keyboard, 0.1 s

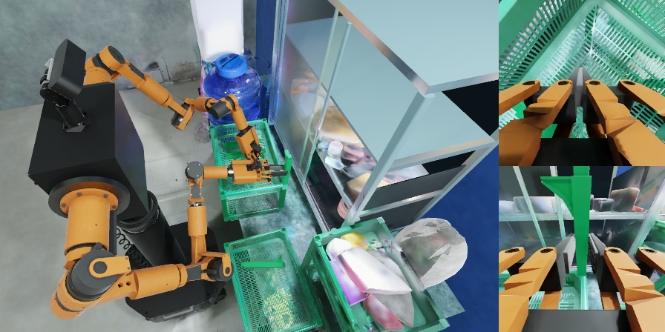R 121 853 623, 97 19 17, 18 0 -98, 18. L 39 986 738, 32 92 -25, -63 1 -77, 0. Camera 1195, 0 80 60, 100 0 0

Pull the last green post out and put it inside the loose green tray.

R> r3 x18 L> d1 r1
